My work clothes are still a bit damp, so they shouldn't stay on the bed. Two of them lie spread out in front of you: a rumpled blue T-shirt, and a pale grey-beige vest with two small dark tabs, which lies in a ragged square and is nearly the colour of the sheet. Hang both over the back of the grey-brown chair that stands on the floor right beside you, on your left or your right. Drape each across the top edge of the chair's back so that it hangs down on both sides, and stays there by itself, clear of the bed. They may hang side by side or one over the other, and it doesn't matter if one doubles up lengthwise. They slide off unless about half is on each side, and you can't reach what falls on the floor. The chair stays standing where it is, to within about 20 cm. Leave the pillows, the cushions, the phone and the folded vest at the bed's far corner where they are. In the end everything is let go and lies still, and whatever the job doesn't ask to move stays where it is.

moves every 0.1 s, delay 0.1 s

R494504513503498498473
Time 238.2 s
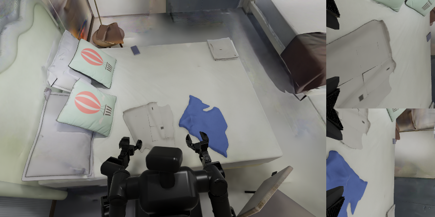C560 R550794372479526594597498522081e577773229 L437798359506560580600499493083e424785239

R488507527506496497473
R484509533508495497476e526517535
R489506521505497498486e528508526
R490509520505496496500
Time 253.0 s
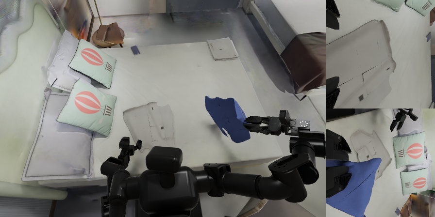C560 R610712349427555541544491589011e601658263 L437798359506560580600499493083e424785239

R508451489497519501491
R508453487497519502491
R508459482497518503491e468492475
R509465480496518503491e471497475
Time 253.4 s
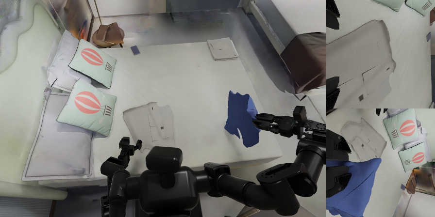C560 R614693344439556557567498574011e586650254 L437798359506560580600499493083e424785239

R510471477496518504491
R511477476496518505491
R508490485498511504491e490502487
R503497495499503501491e502505490
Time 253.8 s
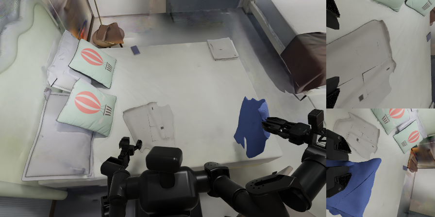C560 R618685336451556567582506556011e578649248 L437798359506560580600499493083e424785239

R499498501
R500498501
hold
hold
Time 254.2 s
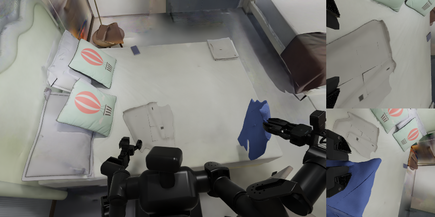C560 R618684336450556566582506557011e578650246 L437798359506560580600499493083e424785239

hold
hold
hold
hold
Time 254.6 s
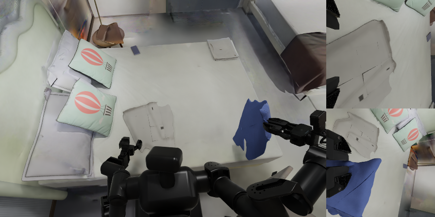C560 R618684336450556566582506557011e578650246 L437798359506560580600499493083e424785239

hold
hold
hold
hold
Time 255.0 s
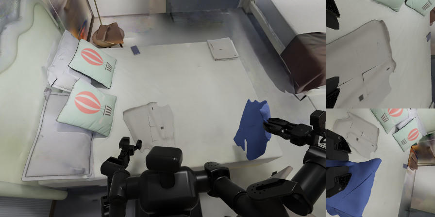C560 R618684336450556566582506557011e578650246 L437798359506560580600499493083e424785239

hold
hold
hold
hold
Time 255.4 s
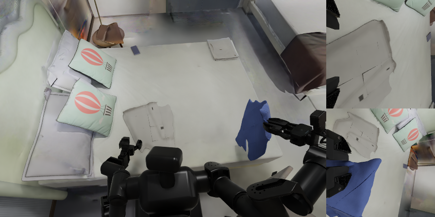C560 R618684336450556566582506557011e578650246 L437798359506560580600499493083e424785239

hold
hold
hold
hold
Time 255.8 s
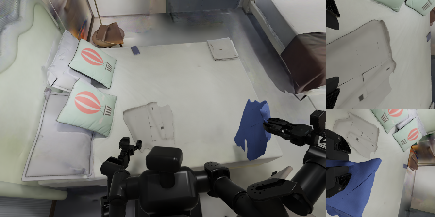C560 R618684336450556566582506557011e578650246 L437798359506560580600499493083e424785239

hold
hold
hold
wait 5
R504506512499498498491
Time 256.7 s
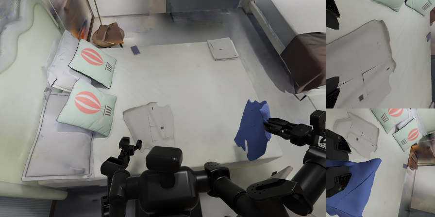C560 R618684336450556566582506557011e579650247 L437798359506560580600499493083e424785239

R509513525497497496491
R510517532495496496491
R507510521496497497491e521505508
R507510521497498496491e521507506
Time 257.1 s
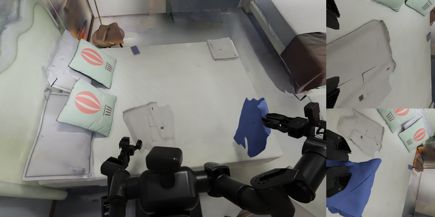C560 R621690345450562560580506560011e585650254 L437798359506560580600499493083e424785239

R508509528498497495491
R509514532496496495491
R507510521497497496491
R506510521497497495491
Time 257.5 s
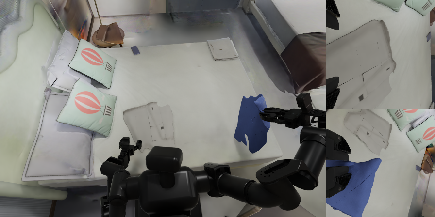C560 R624695356451567556577503564011e592651262 L437798359506560580600499493083e424785239

R508512528496496493491
R508516533495495492491e514504531
R505510523497497494491e510504519
R504508523498496494491
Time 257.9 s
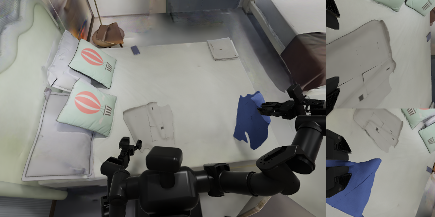C560 R626700366455574550574499568011e595652273 L437798359506560580600499493083e424785239

R507511529497495491491
R507515534496494490491
R504509521498496493491
R505510521498494492491
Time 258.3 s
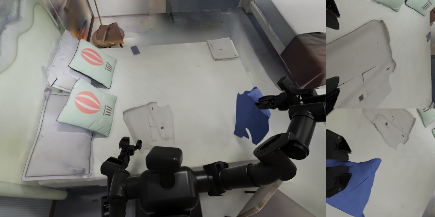C560 R628704377461581544568493573011e597654284 L437798359506560580600499493083e424785239

R508513527497491489491
R505513525498492491491
R505514525499491490490
R507517528499488487491
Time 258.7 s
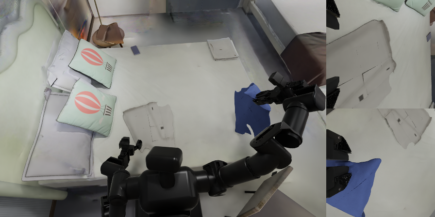C560 R630709387468587538557485581011e598657294 L437798359506560580600499493083e424785239

R506520528500486486491
R505521525502486487491e508513518
R503523520503486488491e508511511
R500524518503485488491
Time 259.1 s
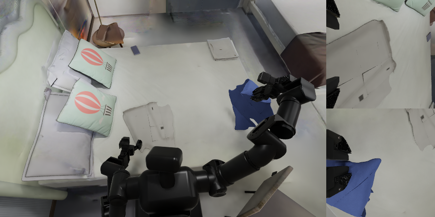C560 R632717397478591535535473590011e600661302 L437798359506560580600499493083e424785239

R498529511503485489491
R496534507503485490491
R493536498502486492491
R491537492502487493491
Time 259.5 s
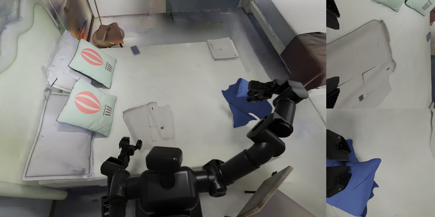C560 R631730401485592537510464593011e601663303 L437798359506560580600499493083e424785239

R492531491501489495491
R490528487500491496491e504499491
R490529484500492496491e503498489
R486530482500491498491
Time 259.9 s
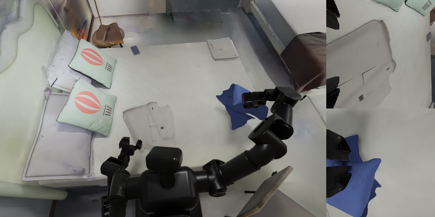C560 R628743395487592536493463593011e602662301 L437798359506560580600499493083e424785239

R491520488499494499491
R493518485499495498491
R493523480499493497491
R490528474498493497491
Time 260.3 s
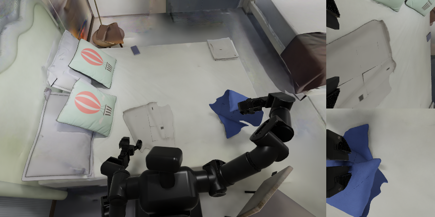C560 R624752389487593534482464592011e602661299 L437798359506560580600499493083e424785239

R494518483499496498491
R495515481498495498491
R497519475499492497491
R495523470498491497491e504499486
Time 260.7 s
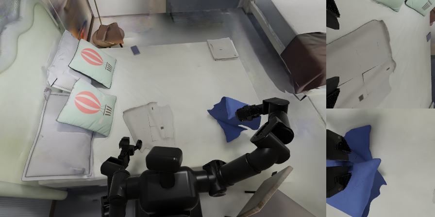C560 R623760380488594532472466590011e602660296 L437798359506560580600499493083e424785239

R495516479498494498491
R497513479499493498491
R501515472499490497491
R502518466499489497491
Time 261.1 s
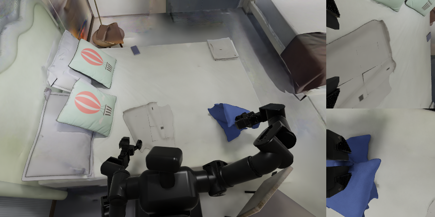C560 R623766370489595529459469586011e603659291 L437798359506560580600499493083e424785239

R500511479499494499491
R502508478499493499491
R507508471499487497491
R507508471499489498491
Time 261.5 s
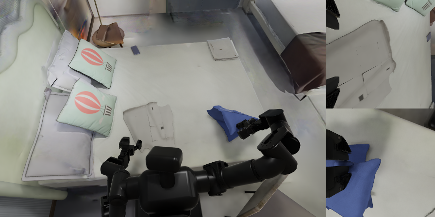C560 R626771359489596525445473579011e606660286 L437798359506560580600499493083e424785239

R508504473500489499491
R511502469499486499491
R510501475499489499491
R512496478500489499491
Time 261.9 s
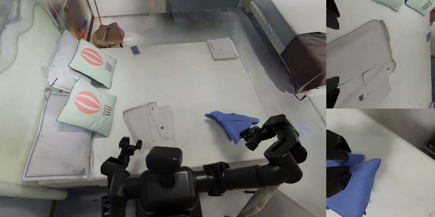C560 R630772348487597522431475568011e610663279 L437798359506560580600499493083e424785239

R515494473499486499491
R514495478499490499491
R514490481499490499491
R516487478498488499491
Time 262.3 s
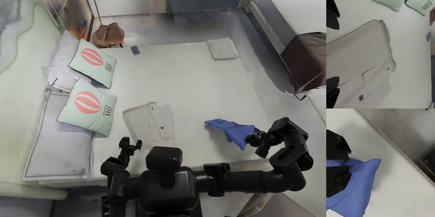C560 R636770337485598516419479555010e613666273 L437798359506560580600499493083e424785239

R516486481498489500491
R508492492499494500491
R512485486497492499491
R522476472492486498491
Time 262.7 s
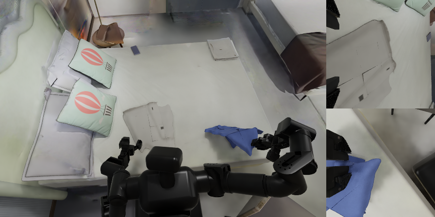C560 R643765329485598509412483543010e616670270 L437798359506560580600499493083e424785239

R515481485496492499491e502502501
R500492503e496495503
hold
R500501498
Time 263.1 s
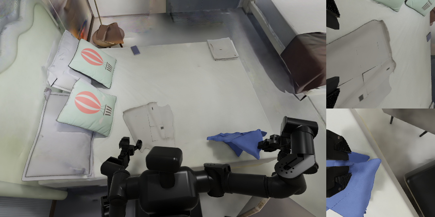C560 R646760326485599505409485537010e617671270 L437798359506560580600499493083e424785239

hold
hold
hold
R511496490496495498491
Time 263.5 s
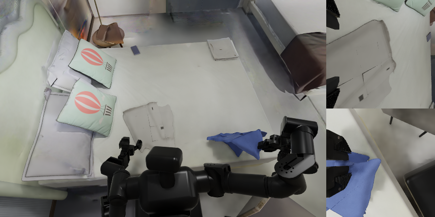C560 R646760326485599505409485537010e617671271 L437798359506560580600499493083e424785239

R522491481494491497491
R521488483494490497491e490486507
R520482478490490496491e478473518
R524475467485490494491
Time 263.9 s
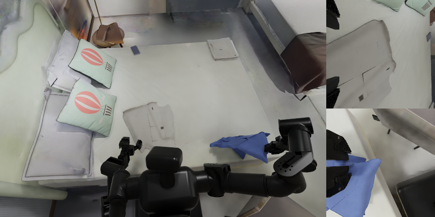C560 R657754317492599492403494525010e613667273 L437798359506560580600499493083e424785239

R519474465483492494491
R515473466482494494491
R512474469482495493491e477482524
R511475470482496492491e478484523
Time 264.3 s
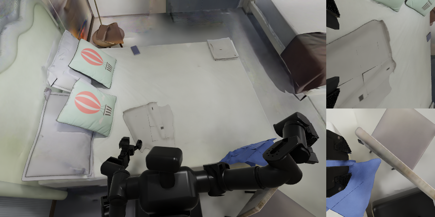C560 R664743304504595469401509515010e604659281 L437798359506560580600499493083e424785239

R510474469481497491491
R510475470482498491491
R508473472482499491491
R507471473482500491491
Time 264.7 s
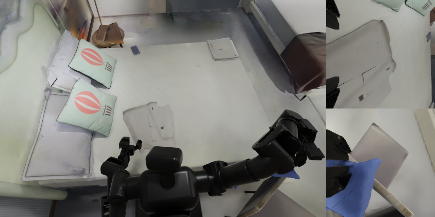C560 R669732292518582446404526507010e596654289 L437798359506560580600499493083e424785239

R503465476482501492491
R500460477482503492491
R492452484484504494491
R483448490486505496491
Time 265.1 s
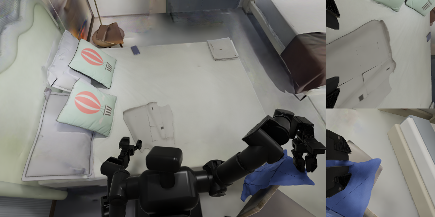C560 R669716283524564427407537502010e586652298 L437798359506560580600499493083e424785239

R478446495489504497491e459494527
R474449498491503498491e458495523
R485468499495502498491
R497491499
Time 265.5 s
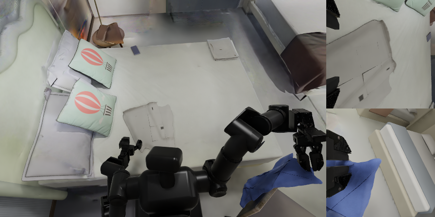C560 R660697282523554419409541502010e574650305 L437798359506560580600499493083e424785239

hold
hold
hold
hold
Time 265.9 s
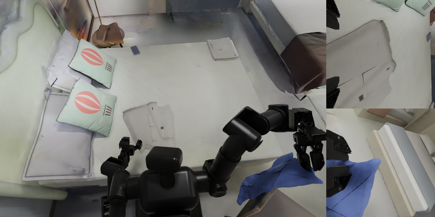C560 R660697282522554419409540502010e573650305 L437798359506560580600499493083e424785239

hold
hold
hold
hold
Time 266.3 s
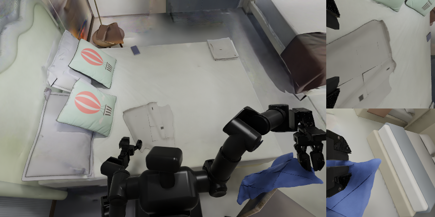C560 R660697282522555419409540502010e573650305 L437798359506560580600499493083e424785239

hold
hold
hold
hold
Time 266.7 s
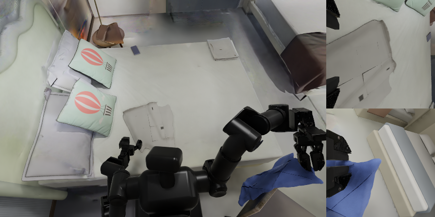C560 R660697282522554419409540502010e573650305 L437798359506560580600499493083e424785239

hold
hold
hold
hold
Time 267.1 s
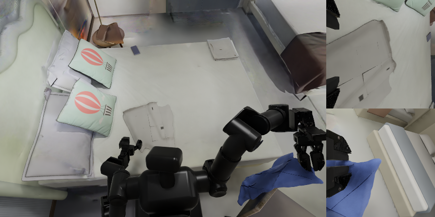C560 R660697282522554419409540502010e573650305 L437798359506560580600499493083e424785239

hold
hold
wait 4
R511487486499501501491
R523473472497502502491
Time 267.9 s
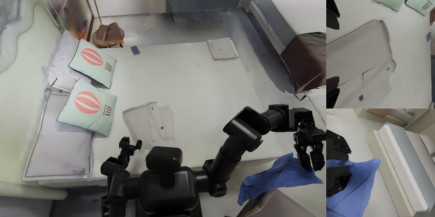C560 R662695281522554418408539501010e574650305 L437798359506560580600499493083e424785239

R525476467
R522484471e512503498
R520488474501501501491e511504501
R520492473
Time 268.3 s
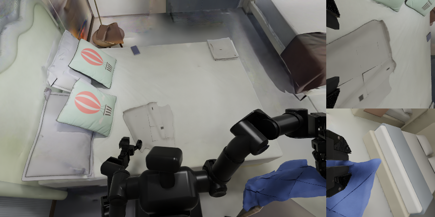C560 R672687269519553417407538503010e580650302 L437798359506560580600499493083e424785239

R521501471501501501491
R520506471
R519509471503501501491e517506494
R519513472503501501491e517507496
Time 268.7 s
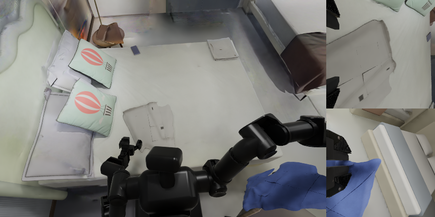C560 R681690258518556419407536504010e587652298 L437798359506560580600499493083e424785239

R519511472502501501491
R518516475503500502491
R517519475503500501491
R516521476503500501491e518509492
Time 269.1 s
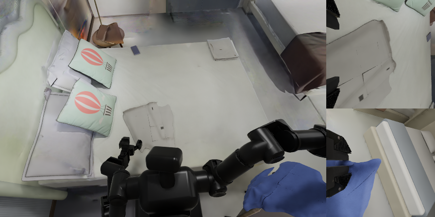C560 R689697247516558420406533506010e595655295 L437798359506560580600499493083e424785239

R515523478503500502491e518510494
R514523479502501502491
R514525480503501502491
R512529482504500502491
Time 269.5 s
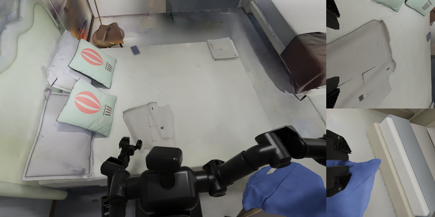C560 R695707239513562422405530507010e602659291 L437798359506560580600499493083e424785239

R511530484504500502491
R510531486504500503491
R508533489505500503491
R507534491505500502491e513513495
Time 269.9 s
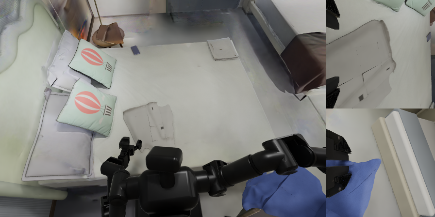C560 R700720234511566426404525509010e609664287 L437798359506560580600499493083e424785239

R506535492504500503491e513514497
R504533493503500503491
R503535496505500503491
R501536498506501503491
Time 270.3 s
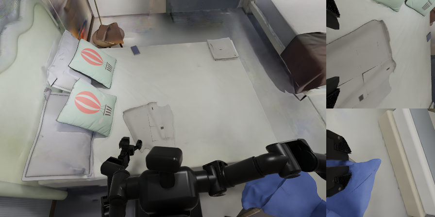C560 R702734231508571430403520510010e614669284 L437798359506560580600499493083e424785239

R499536501506501504491
R498536503506500504491
R497536505506500504491
R495535507506500504491e507510500
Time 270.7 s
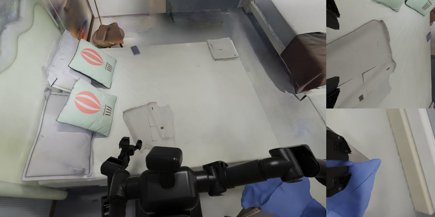C560 R701749232503577436402513512010e618674282 L437798359506560580600499493083e424785239

R493535510506500504491e506509502
R493530508505500504491
R494521506504500503491
R494518508504500503491
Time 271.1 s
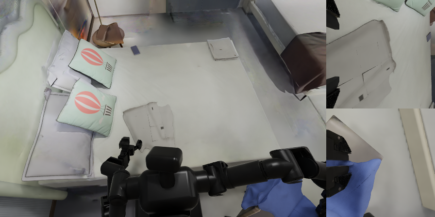C560 R699760235499581441401508512010e621677281 L437798359506560580600499493083e424785239

R494517508504500503491
R493518509504500503491
R494515508503500502491
R495512507503500502491
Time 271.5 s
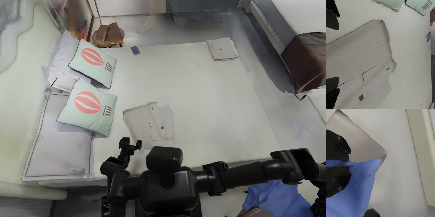C560 R697766237497583444401504512010e621678280 L437798359506560580600499493083e424785239

R496511506503500502491
R496509506
R496509505
R496509505502501501491
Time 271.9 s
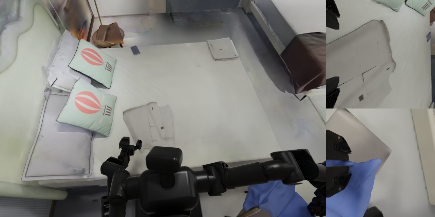C560 R696769238496584446401503512010e622679280 L437798359506560580600499493083e424785239

R497509505
R498505504
R499502502
R499501502
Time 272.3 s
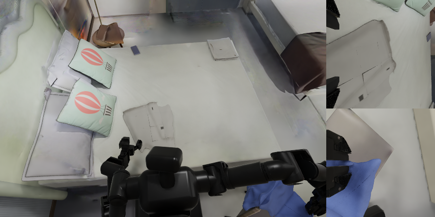C560 R695771239495585447401502513010e622680280 L437798359506560580600499493083e424785239

R499501502
R499501502
R500501502
R500501502
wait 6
R500500500500500501540
R500500500500500501540
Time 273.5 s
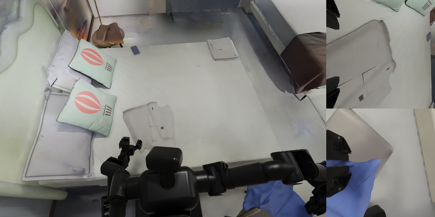C560 R695771240494585447401501513015e622680280 L437798359506560580600499493083e424785239

R501500499500499500540
R500500499500499500522
R499500499500500500510
hold
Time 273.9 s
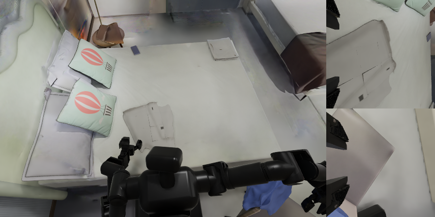C560 R695771240494585447401501513054e622680280 L437798359506560580600499493083e424785239

hold
hold
hold
R499488510503503497500 L502503501499502500500
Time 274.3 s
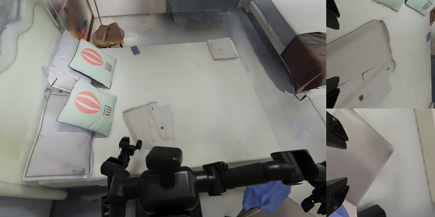C560 R695771240494585447401501513055e621678280 L437798359506560580600499493083e424785239

R499477520506506495500 L503506502499503501500
R500472525508506493500 L504507503499504501500
R500485516505503496500 L503505502e479493502
R500484515504503496500 L502505502499503501500e475491503
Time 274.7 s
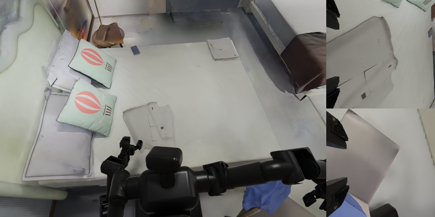C560 R694762247497589455402507520055e618673280 L439800360509561579599500489083e420784240

R499478521506504495500 L503508502498504501500
R501470525507505494500 L504508503498504501500
R500483516505503496500 L504504502e483493504
R499484516505503496500 L503504502499502500500e479490503
